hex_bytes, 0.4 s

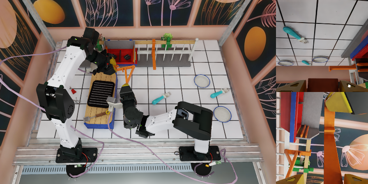R -52 738 431, -10 -3 99, -16 -99 -5, 37. L -120 727 539, 61 79 10, -12 -4 99, 26. Camera 945, 0 88 48, 100 0 0

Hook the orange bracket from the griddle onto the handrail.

8067F480180B7FC7F49C27F97FF8087F47E880ADC4
